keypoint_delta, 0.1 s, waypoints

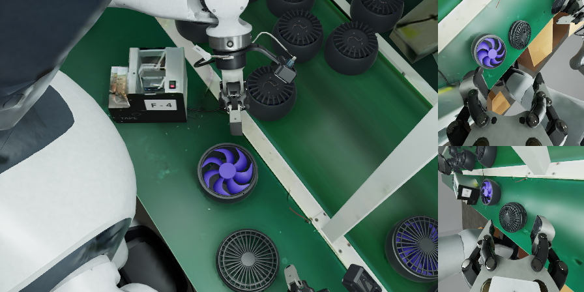R 155 880 112, -7 63 77, 63 63 -46, 81. L 33 801 404, 9 77 -63, 3 -63 -77, 93. Camera 1025, 0 92 40, 100 0 0

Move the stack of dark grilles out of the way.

R500504500492492502494503500 L503504481498503504498496496
